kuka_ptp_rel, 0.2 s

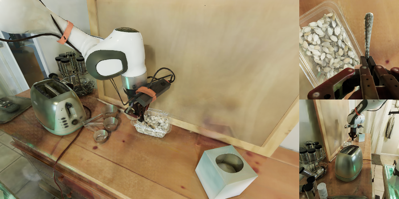R joints 9 12 -45 -119 7 135 -115, 491 -355 124, 8 -14 -99, -96 24 -11, 6. Camera 95 -571 544, 74 34 -58, 46 -89 6

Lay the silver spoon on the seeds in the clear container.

PTP_REL {A1 -1.71, A2 3.57, A3 1.67, A4 3.29, A5 1.77, A6 1.46, A7 -0.28}
GRIP(0.0)
